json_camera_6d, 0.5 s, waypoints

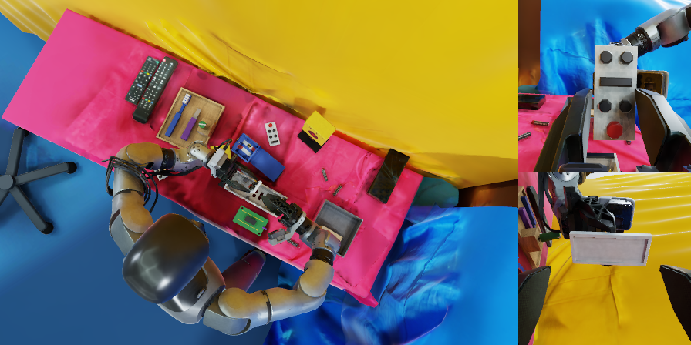R 22 64 973, -77 -63 -8, 19 -11 -98, 79. L -23 30 967, 81 49 -32, -56 80 -20, 31. Camera 1131, 0 -14 -99
{"right": {"position": [0.022, 0.064, 0.973], "rotation": [-0.606, 0.769, -0.203, 0.187, -0.110, -0.976], "gripper": 0.079}, "left": {"position": [-0.023, 0.030, 0.967], "rotation": [-0.159, -0.337, -0.928, -0.560, 0.805, -0.197], "gripper": 0.031}}

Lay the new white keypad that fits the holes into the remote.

{"right": {"position": [-0.002, 0.039, 0.967], "rotation": [-0.623, 0.750, -0.221, 0.252, -0.075, -0.965], "gripper": 0.080}, "left": {"position": [-0.023, 0.029, 0.966], "rotation": [-0.162, -0.334, -0.928, -0.557, 0.807, -0.193], "gripper": 0.001}}
